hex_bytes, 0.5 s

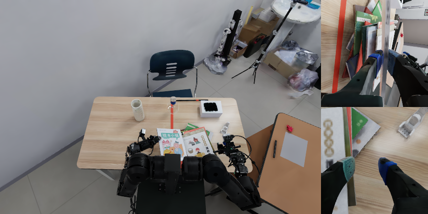R 358 1070 392, -14 71 69, 98 0 20, 31. L -27 1050 421, 76 41 50, 41 -90 12, 5. Camera 1218, -2 85 53, 100 2 0

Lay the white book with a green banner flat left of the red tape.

800800800800800800AD0C225924E686F6AE95FFFF
